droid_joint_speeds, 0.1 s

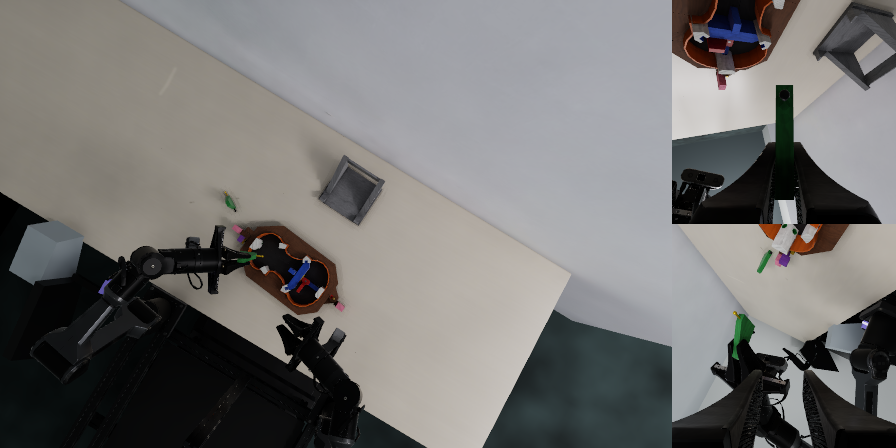R joints 18 66 -41 76 54 51, 200 -52 268, 20 90 -38, -90 1 -44, 29. L joints -10 72 -55 -51 50 -90, 284 118 268, 42 -66 -62, 91 34 26, 11. Camera 399 -84 1314, 7 5 -100, 50 -86 -1

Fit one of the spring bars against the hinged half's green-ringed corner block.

[0.01, -0.01, 0.00, 0.00, -0.01, 0.01, 0.70, -0.05, -0.16, 0.24, 0.00, 0.02, 0.11, 1.00]
